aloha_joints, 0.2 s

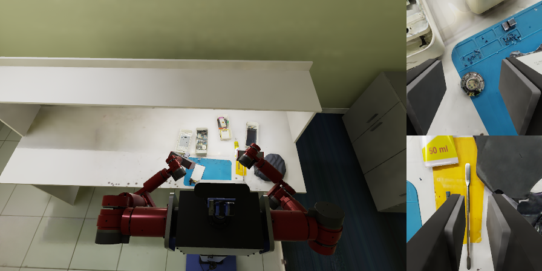R joints 142 -103 41 68 22 -104 -126, 450 -206 72, 21 -1 -98, -5 -100 0, 17. L joints -102 -94 144 -102 4 87 -25, 453 172 48, 41 -24 -88, -50 -87 0, 44. Camera -160 43 1329, 53 2 -85, 3 -100 -1
[-1.783, -1.641, 2.521, -1.789, 0.075, 1.525, -0.443, 0.57, 2.475, -1.793, 0.719, 1.189, 0.382, -1.812, -2.193, 0.22]

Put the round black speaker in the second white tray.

[-1.780, -1.639, 2.521, -1.782, 0.077, 1.515, -0.443, 0.56, 2.475, -1.793, 0.719, 1.189, 0.382, -1.812, -2.193, 0.19]
